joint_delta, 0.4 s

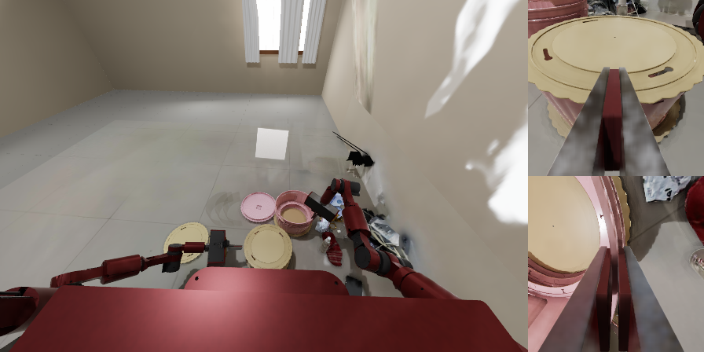R joints 141 -96 -72 -38 -11 83 33, 629 -262 161, 8 11 -99, -64 -76 -14, 3. L joints -101 -66 156 -62 32 -37 -42, 452 135 145, 17 -93 -32, -98 -18 0, 0. Torso joints 77. Base. Camera 91 1 974, 73 2 -69, 3 -100 0

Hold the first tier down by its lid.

R515483491376494633493497 B500500500
